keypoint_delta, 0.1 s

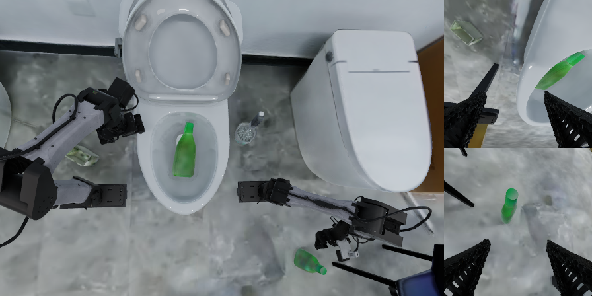R 621 1019 -224, -13 79 -60, -98 -20 -6, 93. L -201 841 197, 7 99 -10, 94 -3 34, 94. Camera 1309, 15 97 19, 99 -16 0

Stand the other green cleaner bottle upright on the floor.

R469470538522515540534496468 L584499502490505514475497531
